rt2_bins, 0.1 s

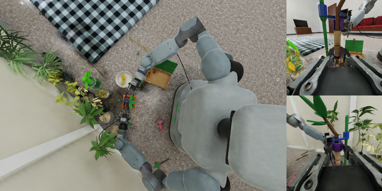R 409 -52 321, 33 94 0, 94 -33 0, 33. L 414 -23 255, -2 -100 0, -100 2 -1, 19. Camera 286 -44 1251, 2 -6 -100, -99 -15 -1

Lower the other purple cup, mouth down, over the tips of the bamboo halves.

0 128 129 128 128 128 128 190 128 128 128 128 128 128 224
